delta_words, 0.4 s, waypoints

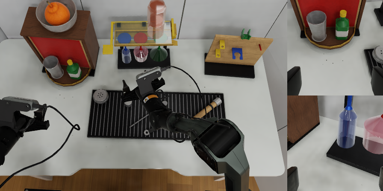R -29 871 436, -38 41 83, 90 -2 43, 82. L -339 743 277, 11 57 81, 99 0 -14, 71. Camera 1001, 0 92 39, 100 0 0

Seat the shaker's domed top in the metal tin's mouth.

R left 87 down 43 near 64 tipnear 5 ccw 20 tipright 2 open 1 L right 0 tipaway 0 open 1
